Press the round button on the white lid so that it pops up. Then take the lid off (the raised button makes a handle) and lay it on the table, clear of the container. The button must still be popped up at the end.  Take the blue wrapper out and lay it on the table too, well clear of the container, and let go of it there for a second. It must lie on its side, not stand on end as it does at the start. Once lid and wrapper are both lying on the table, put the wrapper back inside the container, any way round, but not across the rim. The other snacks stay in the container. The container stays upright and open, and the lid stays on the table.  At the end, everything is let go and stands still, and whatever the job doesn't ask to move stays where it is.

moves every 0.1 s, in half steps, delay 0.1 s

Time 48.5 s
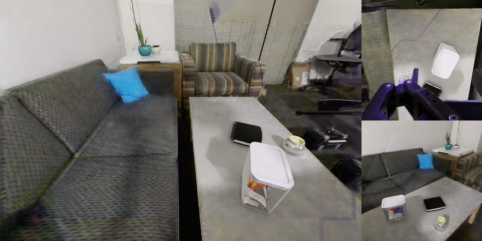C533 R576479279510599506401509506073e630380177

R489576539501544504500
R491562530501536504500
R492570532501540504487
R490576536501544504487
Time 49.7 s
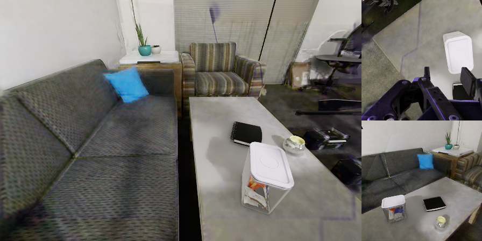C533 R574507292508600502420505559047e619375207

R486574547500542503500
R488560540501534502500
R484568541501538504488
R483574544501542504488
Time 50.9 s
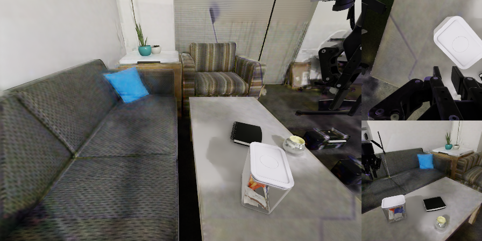C533 R571535307505600499464503593022e620386246

R487574545502542503500
R491560540503534500500
R489568541503536500488
R487574545504542502488
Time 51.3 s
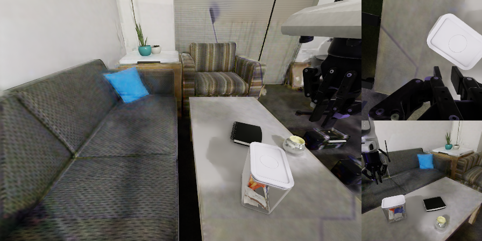C533 R569545312503600498484503599020e618393256

R491560540504534502489
R490568543504536502500
R491574547503542500500
R492558542504534499500
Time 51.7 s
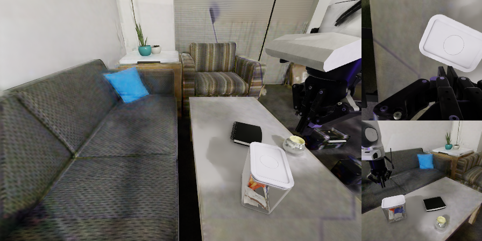C533 R568555317502600498504502600009e615400263

R489568541503536500490
R488574543504538502490
R489568539504534502492
R491574535504530502500
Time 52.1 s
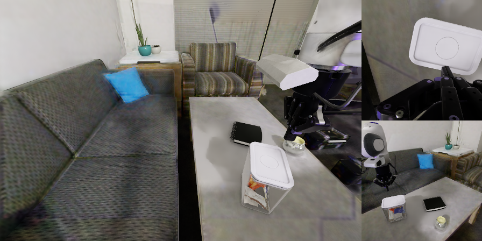C533 R567563322501600498518501598000e612407269

R491572527503524500500
R493566523503520500500
R493558521501518502500
R495548519502514503500e461540508
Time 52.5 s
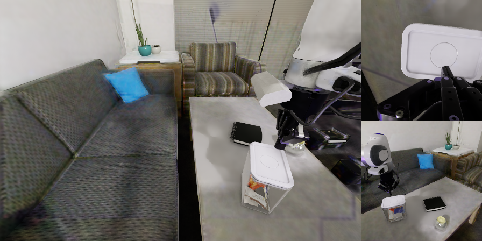C533 R567575324501600498530501595000e607416273

R496536518504512502500e461530502
R497526515503506500500
R496520511
R497518510
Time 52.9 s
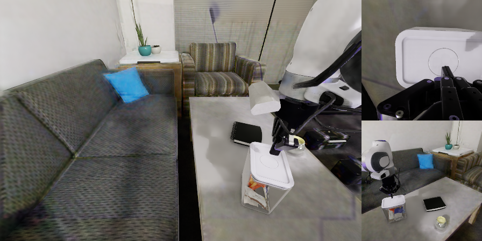C533 R566580325500600498535501594000e604420275

R503518510
R503518510e478516497
R502518509e475514497
R501512507
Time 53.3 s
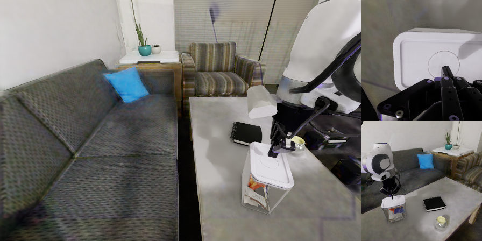C533 R566582326500600498535502594000e603423275

R498506507
R501500507
R502498509
R503496508
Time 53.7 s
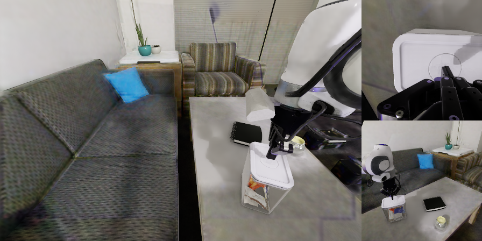C533 R566584326500600498535502594000e601424275

R503498508
R504498505
hold
hold
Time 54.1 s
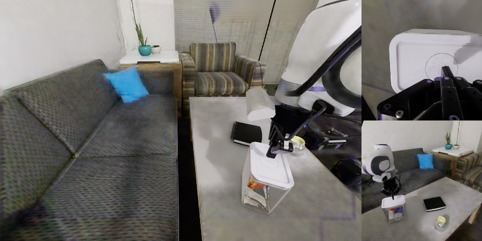C533 R566584327500600499535501594000e601424275

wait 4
R500504497
R502510496
R502514496
R502518496
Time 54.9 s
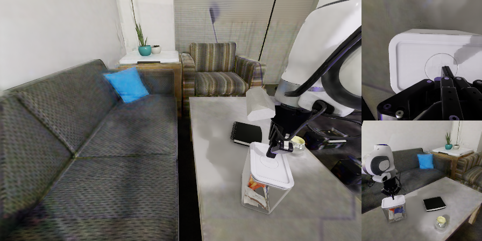C533 R566584327500600499534501594000e600424275

R502522496
R500522497
R500520500
R498520501
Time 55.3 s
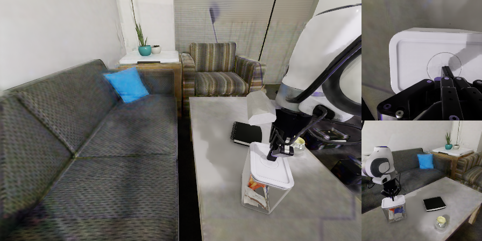C533 R567587326500600499535501594000e600426275

R496518505
R496518505
R496518505
R496520505
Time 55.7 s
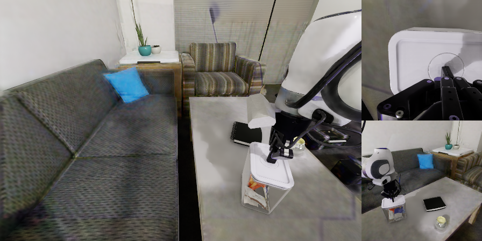C533 R567588326500600499535501594000e600427276

R496522505
R496526505
R496530505
R496532505
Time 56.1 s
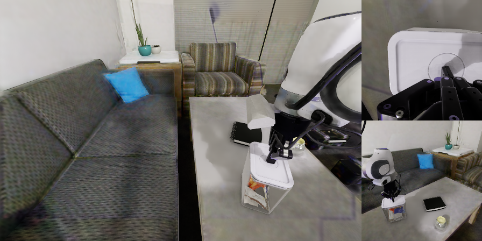C533 R567589326500600499534501594000e599427276

R500500500
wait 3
R500490500
R500480500
R500476500500500500520
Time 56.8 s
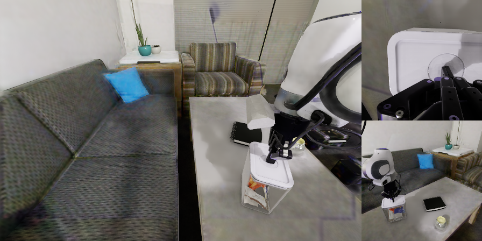C533 R567589326500600499534501594000e599427276

R500472500500500500520
R502472496499500498536
R502474493499502498525
R503478488497502500533
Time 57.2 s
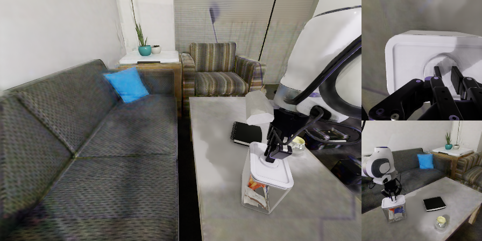C533 R566586328499600501534499594026e600426275

R505482484496502498524
R506492482496502498528
R506500482496502498518
R506504482496502498510
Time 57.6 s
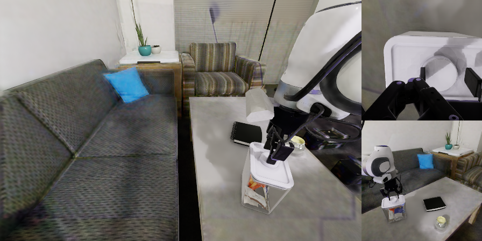C533 R566585328499600501535499594062e600425275

R505508486
R503512488
R503514490
R501512492
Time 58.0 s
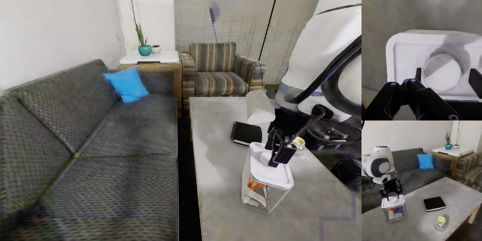C533 R566586327500600500535500594067e600426275

R501508494
R499506498499502498460
R497504500500502500460
R498504501500502500460
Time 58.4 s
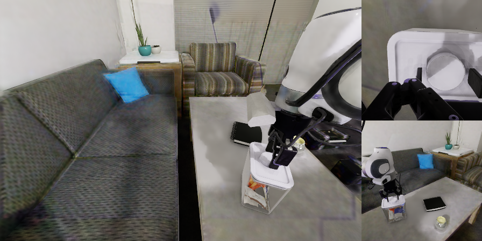C533 R567587326500600500535500594055e600426275

R498504501500502500460
R498502501500502500460
R498502501500502500460
R498502501500502500460
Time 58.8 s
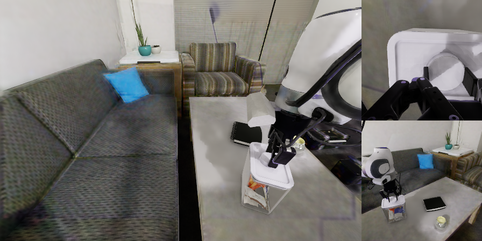C533 R567587326500600500535500594050e599426275

hold
hold
hold
hold
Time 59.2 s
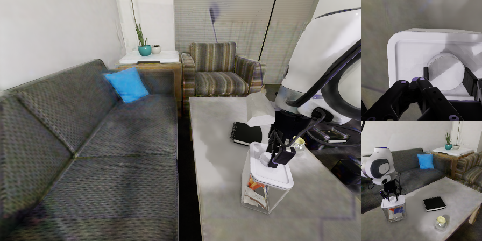C533 R567587326500600500535500594050e599426275

hold
R498492501
R500480500
R500462500
R500446500
R514410502
R528376501
R560380502
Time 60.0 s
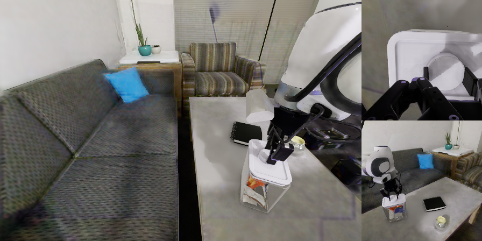C533 R566583329500600501536499593050e601423275

R586394499
R605420495494496499490
R585444485494494499490
R581460483493494501490
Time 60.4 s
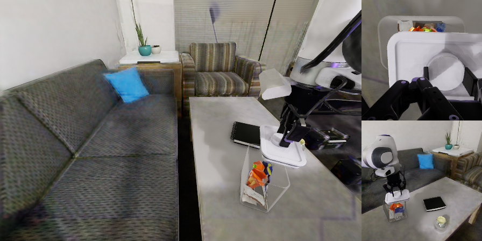C533 R578573333501600502538498592050e607416273

R579468484494492502490
R587470491496492501490e550464489
R571468490496492501490e541466488
R575468495497492502490
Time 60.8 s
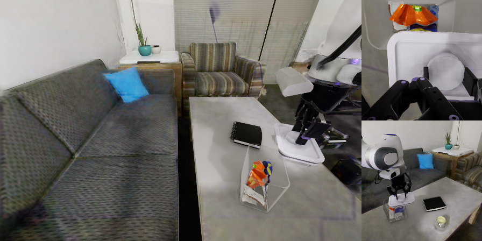C533 R589573335501600501538499592049e613414274

R580466496498492501490
R591466500498494501490
R575466495498494501490
R579474497498494501490
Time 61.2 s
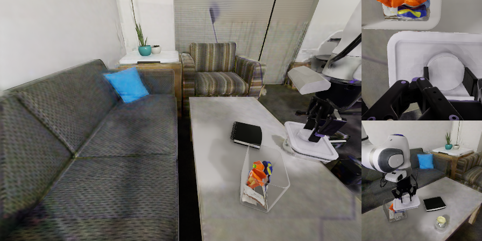C533 R599573337501600500538499593049e618414275

R579482497498494501490
R586488499498492501490
R568488496498492501490
R558516496498494501490
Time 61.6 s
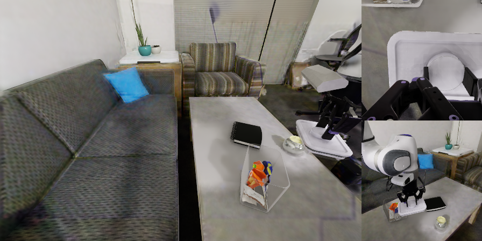C533 R611573339501600500538499593049e624415276

R545542496498494501490
R540564499500492503490
R528554503501492502490
R519562508501492502490e507554525
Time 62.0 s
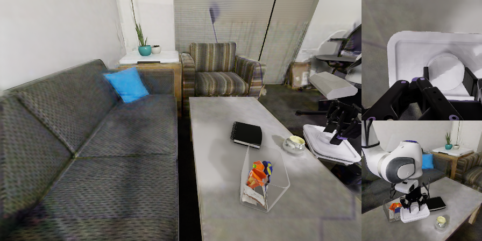C533 R618580338501600499538501592049e627420279

R510568510501492502490
R505578509501492502490
R502562509501494502490
R502568509503494500490
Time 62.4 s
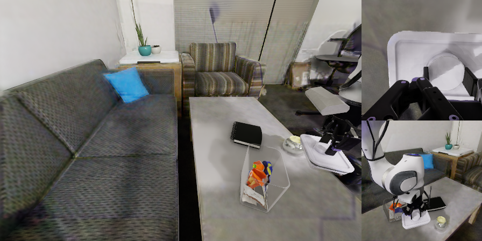C533 R619592338500600498538502593049e628429283

R503572510503494500490
R503580510503494500490
R503564510503494500490
R503562510503494500490
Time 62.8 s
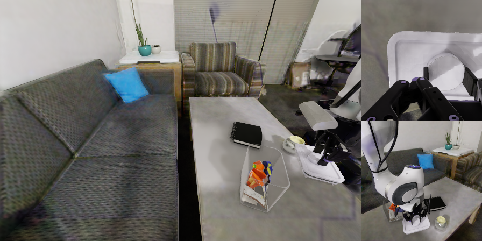C533 R619603338500600498538501593049e627439286

R504556512503494500490
R503550513503494500490
R503542513503494500490
R503534510503494500490
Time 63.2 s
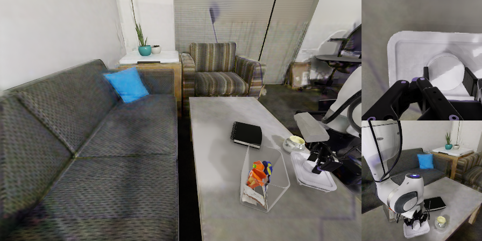C533 R619612338501600498537501593049e627447287

R503526510503494500490
R503518510503494500490
R503510510
R503508510
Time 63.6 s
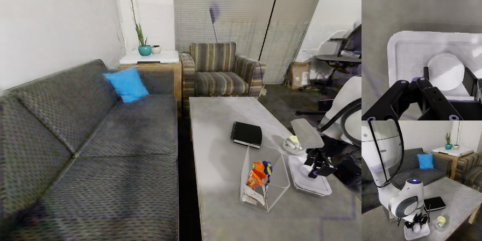C533 R619618338501600499537501593049e627453287

R503506508
R503508508
R504506505
R504506502
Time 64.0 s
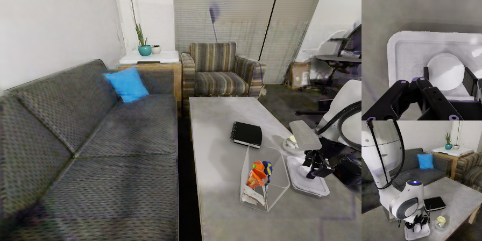C533 R619619339501600499537500593049e627455287

R504504502
R504502502501496502522
R504500502501496502522
R504500502501496502522
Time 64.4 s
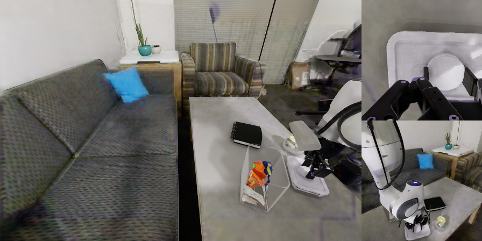C533 R619620339501600500537500593052e627456287

R503500500501494502516
R503498500500496500506
R503496500
R501494502
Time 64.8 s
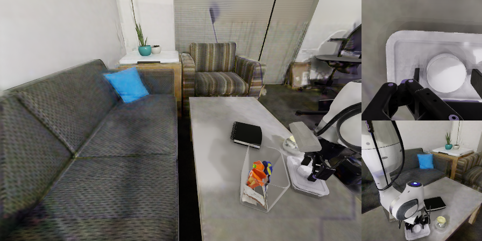C533 R619621339500600500536500593072e627457287

R500494500
R502494499
R500494497
R500496497
R500496497
R500496497
R500496497
R500496497
R500496497
R500496497
R500496497
R499496496
R501498494
R501498494
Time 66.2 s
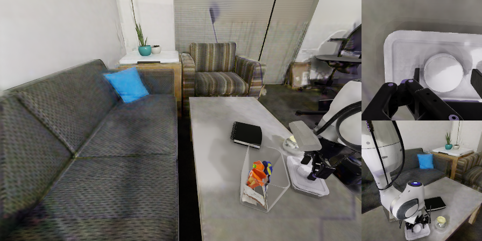C533 R619620340500600500535500594072e627456287

R501498494
R500498497
hold
hold
hold
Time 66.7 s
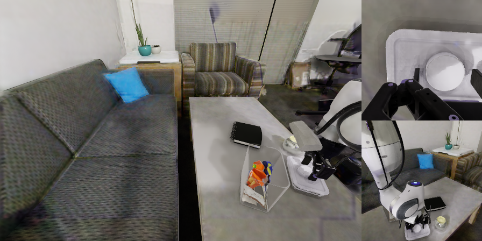C533 R619620339501600500535500594072e627456287

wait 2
R500488500
R500474500
R500450500
R500428500503500500500
R499396498506498498500
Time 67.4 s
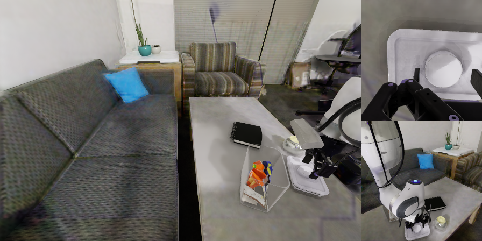C533 R619617340501600500535500594072e626452287

R499372496509498498500
R499352496513496497511
R498342491515496496511
R476346486518496494509
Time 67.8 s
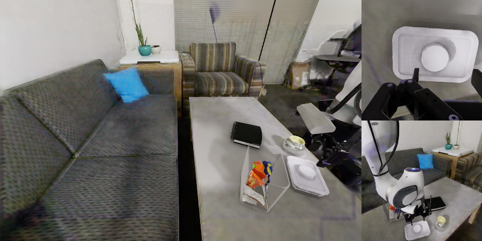C533 R620600341501600503534497594078e625438285

R453352478519496492500
R426392474519496492500
R407428471518496494500
R404458474518498496500
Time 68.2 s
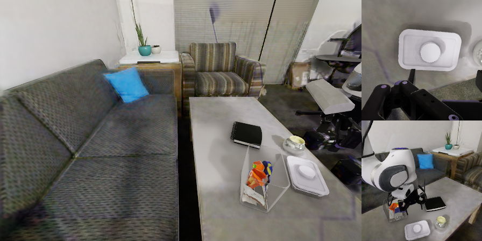C533 R612579338505599511531488594082e615420277

R404480481518498496500
R407492488516500498500
R409498494516500498500
R406498497516498498500
